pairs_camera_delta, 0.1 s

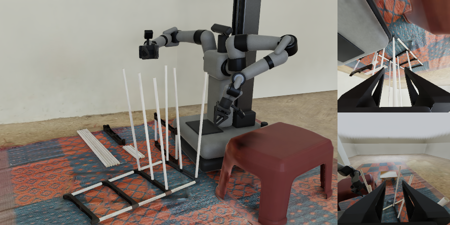R -79 -285 1745, 27 33 -91, -96 9 -26, 39. L 230 48 1725, -38 86 34, -7 34 -94, 48. Camera 966, 0 -94 -34

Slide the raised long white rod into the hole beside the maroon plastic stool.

R: position x=+0 y=+0 z=+0 rotation rx=+0.0 ry=+0.1 rz=+0.1 grip=+1 | L: position x=+2 y=-8 z=-1 rotation rx=+0.1 ry=+0.5 rz=+0.3
